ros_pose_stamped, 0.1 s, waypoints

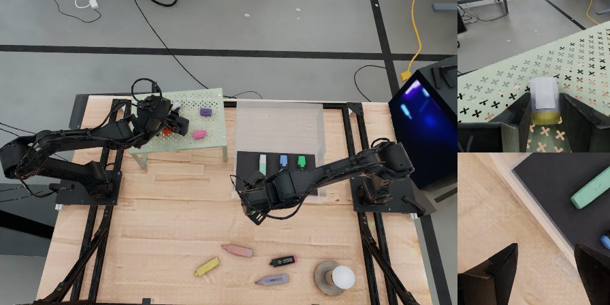R -39 -95 116, 24 15 -96, 74 -66 8, 45. L 249 212 166, 80 -35 -49, -40 -91 -1, 22. Camera -292 5 1032, 40 2 -91, 3 -100 -1
right_pose: {position: {x: -0.0387, y: -0.0955, z: 0.1157}, orientation: {x: -0.901, y: -0.409, z: -0.141, w: 0.018}}
right_gripper: {position: 0.0448}
left_pose: {position: {x: 0.2493, y: 0.2124, z: 0.1656}, orientation: {x: 0.843, y: -0.180, z: 0.497, w: 0.102}}
left_gripper: {position: 0.0224}

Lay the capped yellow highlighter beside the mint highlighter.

right_pose: {position: {x: -0.1152, y: -0.0325, z: 0.0997}, orientation: {x: -0.778, y: -0.605, z: -0.149, w: 0.082}}
right_gripper: {position: 0.0462}
left_pose: {position: {x: 0.2028, y: 0.1999, z: 0.1925}, orientation: {x: 0.823, y: -0.293, z: 0.461, w: 0.157}}
left_gripper: {position: 0.0000}
